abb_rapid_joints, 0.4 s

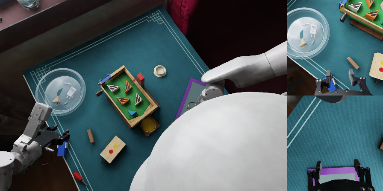R joints 71 70 -129 -125 0 6 38, 101 -156 49, -28 40 -87, 81 59 1, 71. L joints -9 97 33 -121 -62 32 -23, 334 281 196, 32 -38 -87, -77 -64 0, 40. Camera 124 56 916, 22 -14 -97, -52 -86 0
T_ROB_R: MoveAbsJ [71.5,69.7,-129.4,-124.9,0.2,6.3,37.9], vmax, fine, tool0;
T_ROB_R: g_MoveTo 70.6;
T_ROB_L: MoveAbsJ [-8.7,96.7,32.7,-121.4,-61.9,32.1,-22.5], vmax, fine, tool0;
T_ROB_L: g_MoveTo 40.1;

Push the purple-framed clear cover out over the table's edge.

T_ROB_R: MoveAbsJ [67.6,70.7,-126.6,-123.6,-0.7,4.6,38.2], vmax, fine, tool0;
T_ROB_L: g_MoveTo 40.5;
